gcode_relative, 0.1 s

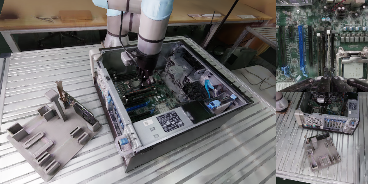R 396 -35 89, 0 5 -100, -100 0 0, 2. Camera 721 -273 495, -55 38 -74, 42 90 15

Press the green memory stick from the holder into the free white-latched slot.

G91 G1 X0.0 Y0.3 Z0.9 A0.0 B0.0 C0.0 S0.0
